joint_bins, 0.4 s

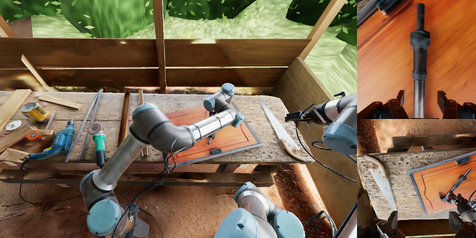R joints 44 -126 111 -96 -70 -41, 378 -425 424, 48 0 -88, 1 100 0, 88. L joints 39 -39 54 -106 -90 -26, 619 -184 78, 1 -2 -100, 41 91 -1, 61. Camera -61 77 939, 62 2 -78, 5 -100 2

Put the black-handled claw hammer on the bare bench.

128 128 128 128 128 128 255 128 128 128 128 128 128 179
